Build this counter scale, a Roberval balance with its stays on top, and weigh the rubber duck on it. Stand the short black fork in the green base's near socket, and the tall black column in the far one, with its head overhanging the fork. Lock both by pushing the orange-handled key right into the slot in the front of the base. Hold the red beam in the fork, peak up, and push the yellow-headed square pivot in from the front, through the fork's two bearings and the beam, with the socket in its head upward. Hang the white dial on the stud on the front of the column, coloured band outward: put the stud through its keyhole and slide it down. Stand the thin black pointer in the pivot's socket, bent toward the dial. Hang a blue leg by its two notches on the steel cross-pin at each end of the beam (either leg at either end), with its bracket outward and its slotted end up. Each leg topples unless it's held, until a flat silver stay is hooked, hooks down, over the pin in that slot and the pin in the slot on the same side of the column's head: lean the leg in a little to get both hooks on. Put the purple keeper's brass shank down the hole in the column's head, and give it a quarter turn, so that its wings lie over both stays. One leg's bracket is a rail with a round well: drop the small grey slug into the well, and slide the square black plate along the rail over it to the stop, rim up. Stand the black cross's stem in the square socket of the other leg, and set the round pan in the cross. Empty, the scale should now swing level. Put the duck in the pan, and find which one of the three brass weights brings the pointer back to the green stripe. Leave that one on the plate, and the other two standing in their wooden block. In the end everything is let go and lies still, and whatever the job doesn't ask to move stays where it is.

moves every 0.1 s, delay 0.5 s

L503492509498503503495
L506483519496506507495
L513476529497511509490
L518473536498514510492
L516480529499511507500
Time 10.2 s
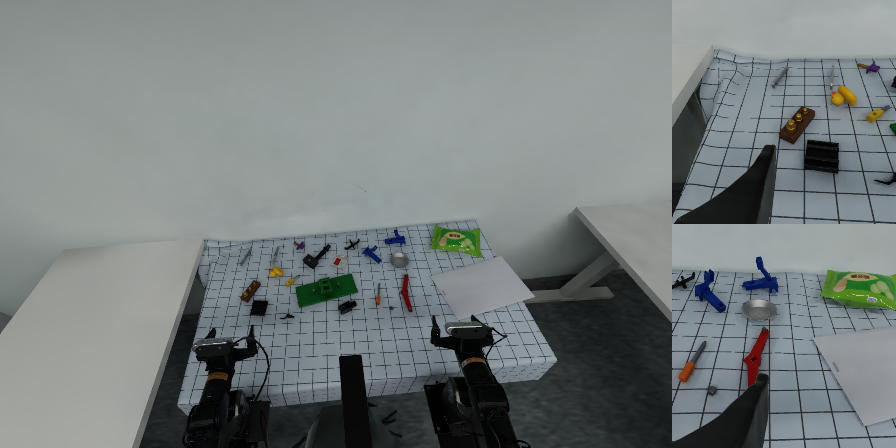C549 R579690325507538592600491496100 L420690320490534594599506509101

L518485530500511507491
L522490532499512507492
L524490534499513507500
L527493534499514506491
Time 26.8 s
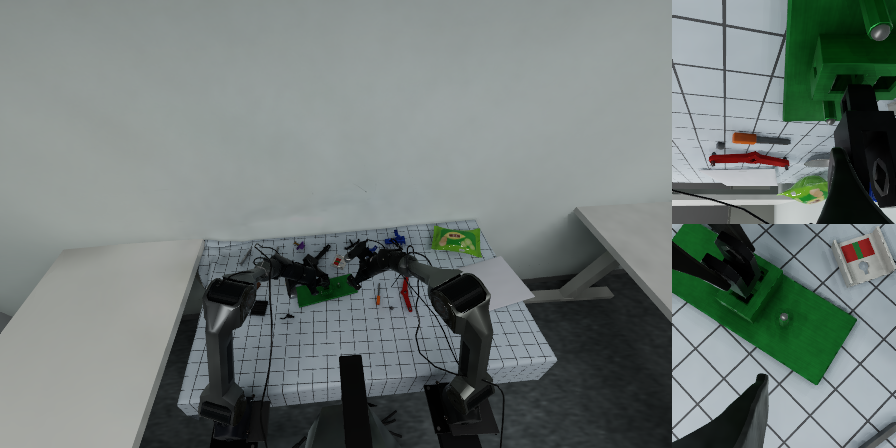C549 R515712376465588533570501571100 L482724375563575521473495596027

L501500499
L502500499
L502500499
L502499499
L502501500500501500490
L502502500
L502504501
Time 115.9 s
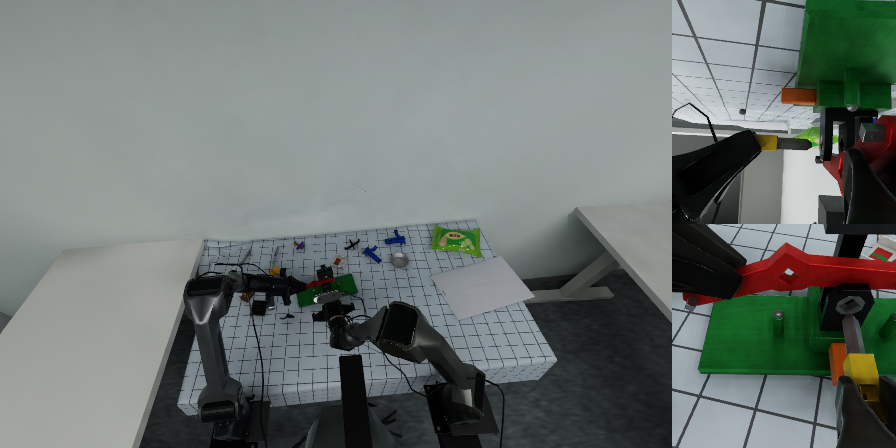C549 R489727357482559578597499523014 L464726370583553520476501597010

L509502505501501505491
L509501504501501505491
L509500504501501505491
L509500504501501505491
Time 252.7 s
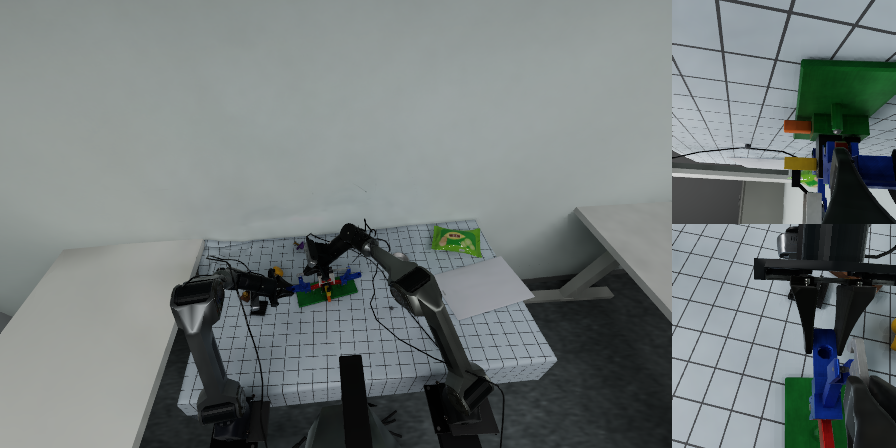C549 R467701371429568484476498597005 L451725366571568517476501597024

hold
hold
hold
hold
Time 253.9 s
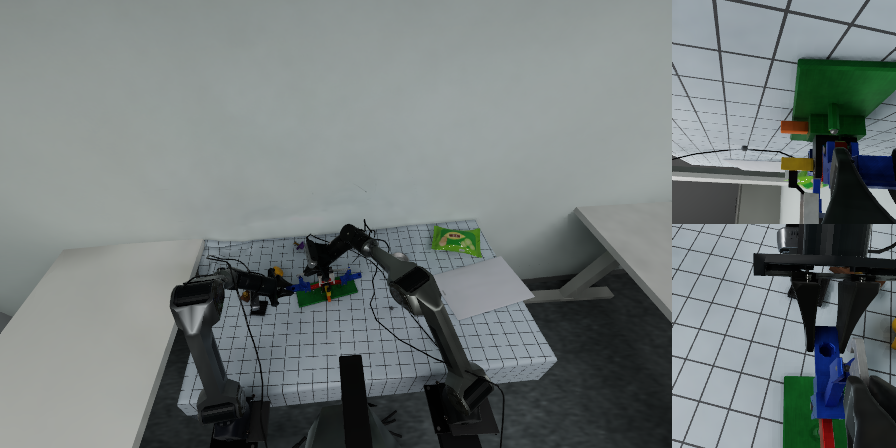C549 R467702371429568484476498597005 L451725366570569518475501597024

R501508500
R501508500
R501508500499500499496
R500510499
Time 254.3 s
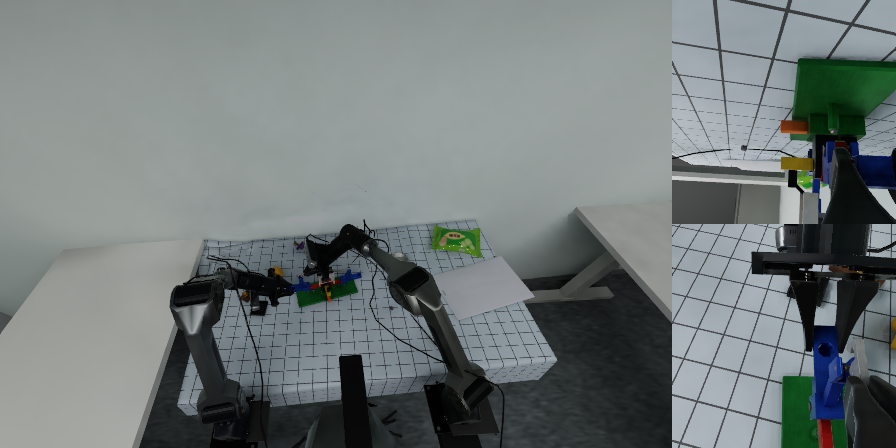C549 R467703371429568484476498597005 L451725366570569518475501597024

R500510499
R500509500498500499496
R501509500
R501509499
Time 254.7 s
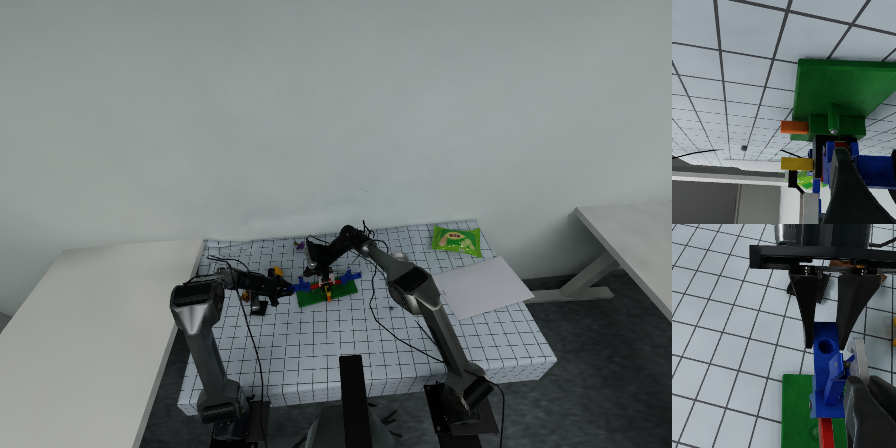C549 R467704371429569484476498597005 L451725366570569517475501597024

R502509499
R502507499
R502506498
R502506499
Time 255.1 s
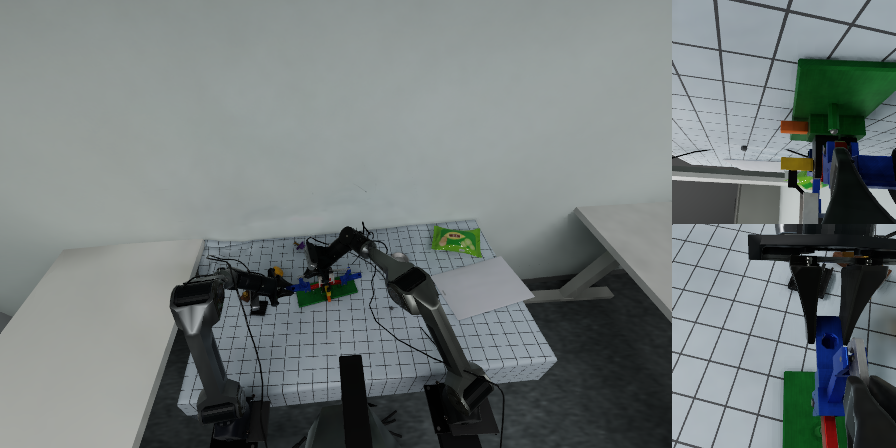C549 R467707372430569483476499597005 L451725366570569518475501597024

R502506498
R502507498
R502507498
R502506499
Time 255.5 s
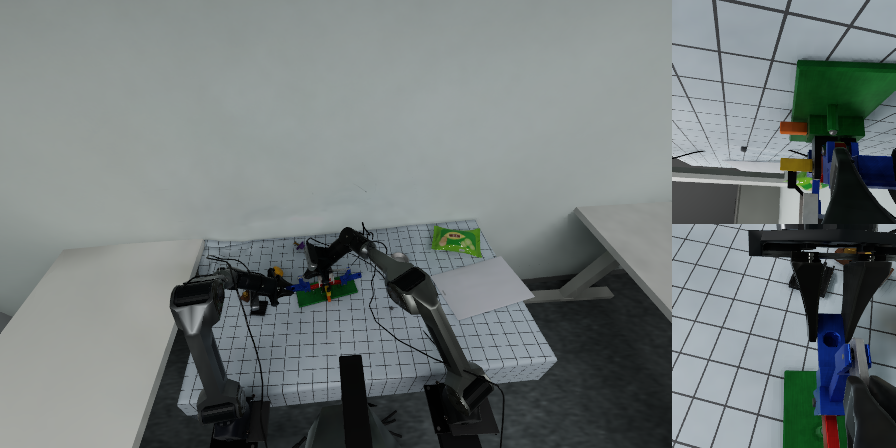C549 R467707371430569483476500597005 L451725367570569518475501597024

R501506499
R501506499
R501506499
R501505499
R501505499
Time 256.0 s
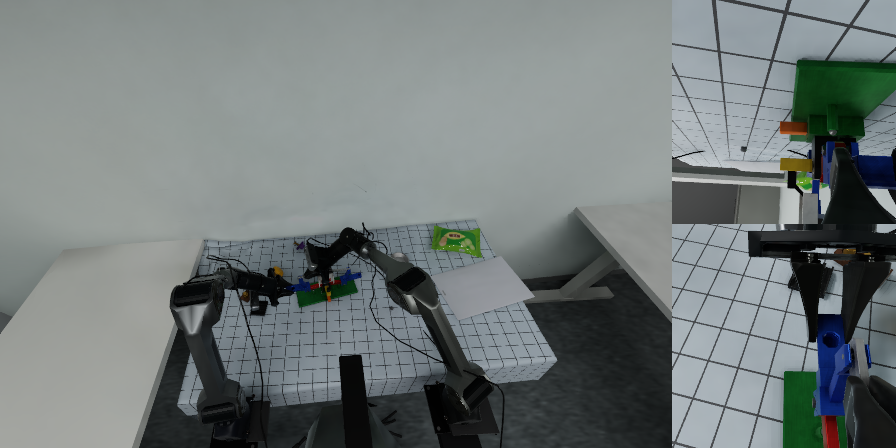C549 R467707371429568483476499597005 L451725367570569518475501597024

R501505499
R501504499
R500500500500500500496
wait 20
R500500500500500500514
R500500500500500500511
R500499500500500500507
R501497501
R501497502
R501497502
R501497502 L499503500
R501497501 L500506500
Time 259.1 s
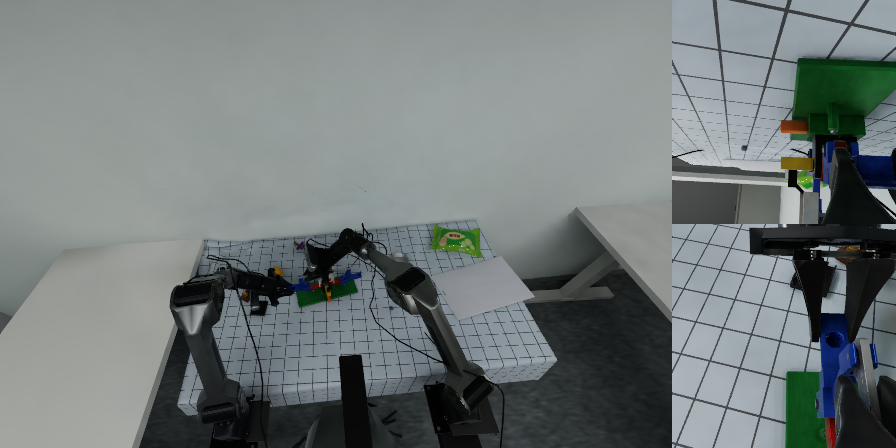C549 R467708371429569482476500597015 L451725367570569517475501597024

R501497501 L500508500501500499490
R501498501 L500510500
R501498501 L499513499500500498490
R501498501 L499514498
R500498501 L499514497
R500498501 L499514497498499498490
R500498501 L499514497
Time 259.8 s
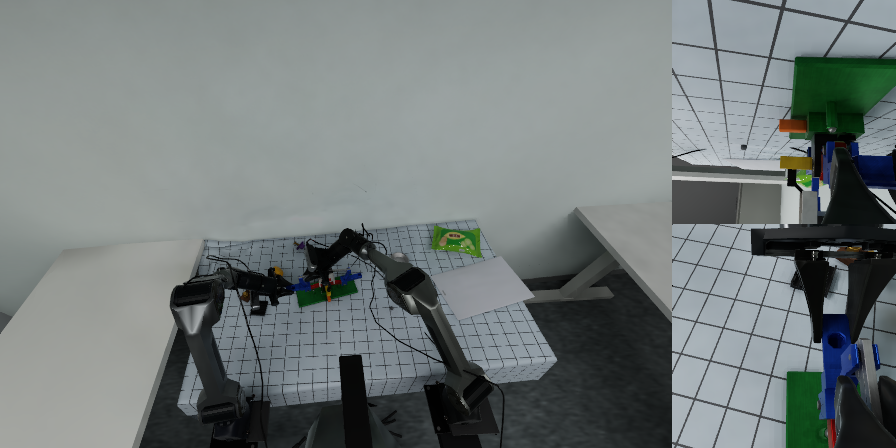C549 R467709371429569482476500597015 L452725367571568518476499597024

R500498501 L499515496498499498490
R500498501 L499511496
R500498501 L499509496
L499507496
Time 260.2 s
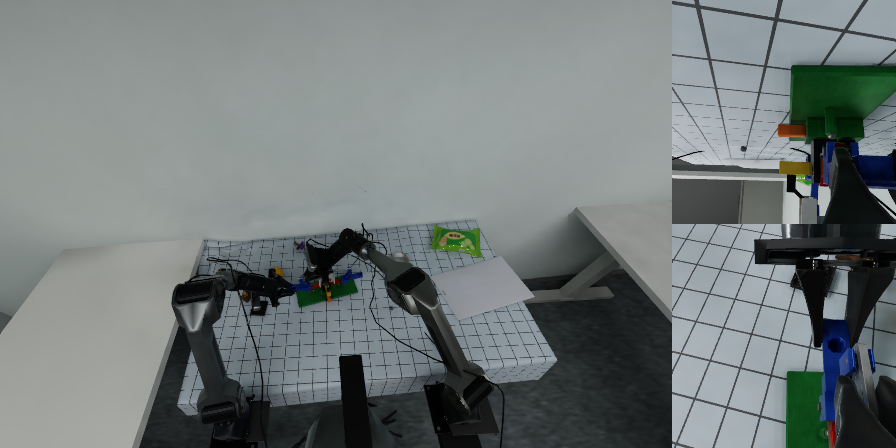C549 R467709371429569482476500597015 L452727368572567519476498597024

L499507495
L499507495
L499507495
L499506496
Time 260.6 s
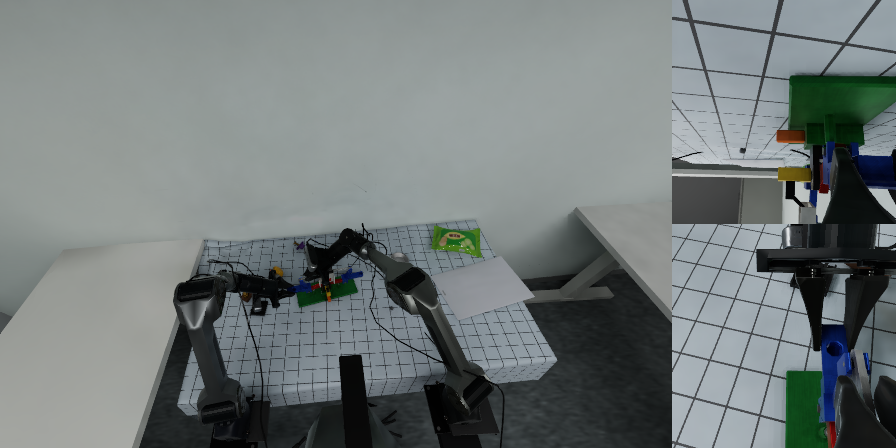C549 R467708371430569482476500597015 L452729368573566519476498597024

L500504497
L500502498
L499502498
L499502498
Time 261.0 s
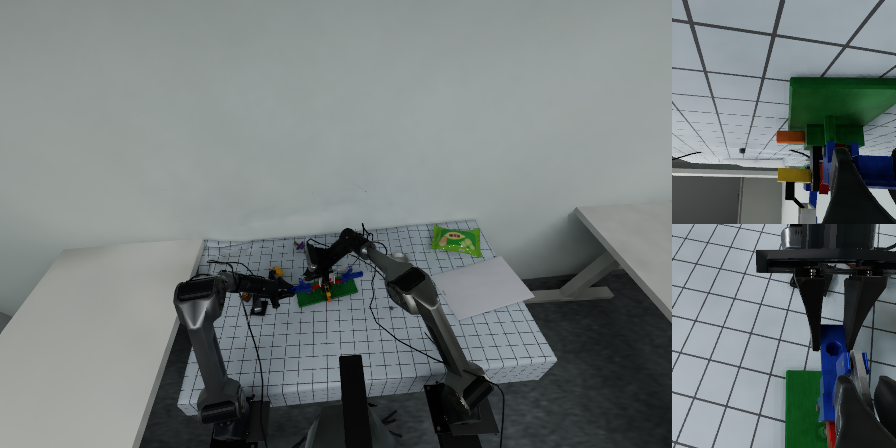C549 R467708371430569482476500597015 L452730367573566519475499597024

L500502498
L500501499
hold
hold
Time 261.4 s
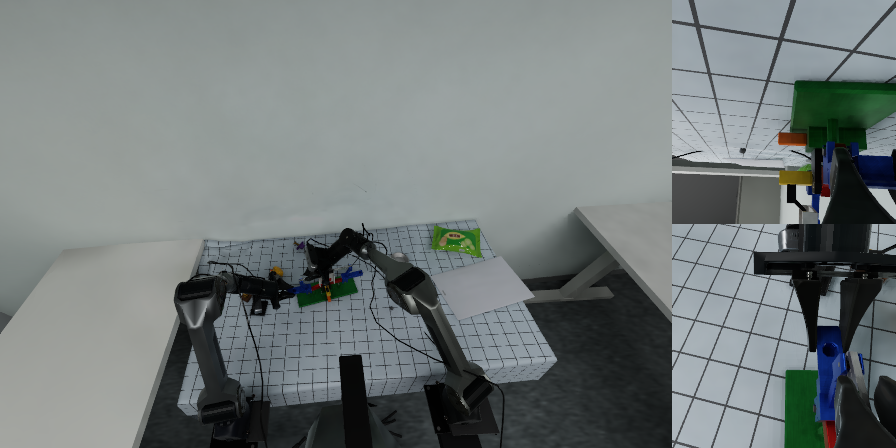C549 R467708371430569483476500597015 L452730367573565519475500597024

hold
L500500500500500500514
L500500500500500500513
L500500500501501500511
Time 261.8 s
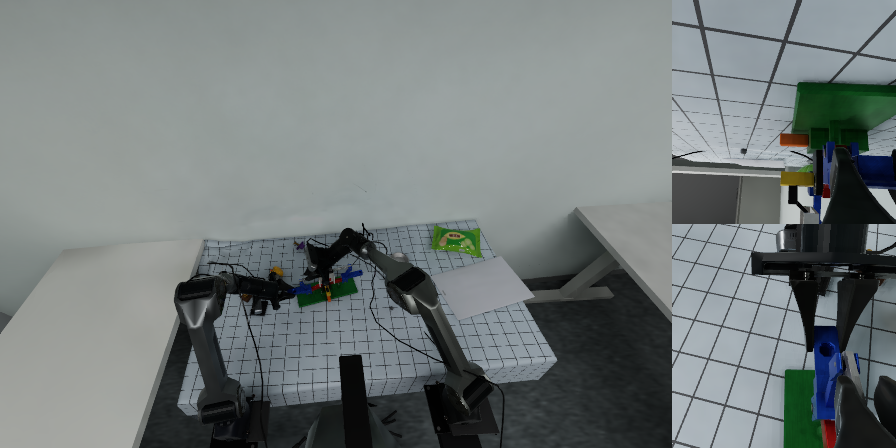C549 R467708371430569483476500597015 L452730367573565518475500597024

hold
hold
hold
R507492500 L491493498
R514483502 L483485497500499500500
